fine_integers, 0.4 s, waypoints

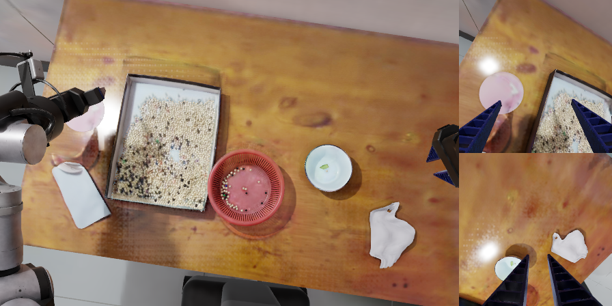R 374 -339 194, 4 -8 -100, -87 -50 0, 28. L 469 427 140, 59 -8 -80, 30 -90 31, 103. Camera 221 70 1002, 17 2 -98, 10 -100 0
37411,-33911,19437,26788,-15463,1160,2840,46920,42660,14007,27374,5817,8741,10267

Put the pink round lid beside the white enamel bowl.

37382,-33912,19423,26776,-15479,1155,2910,47379,47012,4800,30026,4665,8009,10309
